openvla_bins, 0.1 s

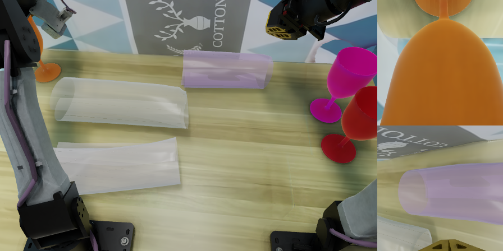R 170 -199 543, -49 6 87, 82 37 43, 0. L -411 -242 645, -52 41 75, -9 84 -53, 94. Camera 551, -3 -55 -84

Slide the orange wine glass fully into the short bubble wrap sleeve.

128 128 128 128 128 128 0 126 129 129 127 128 128 255
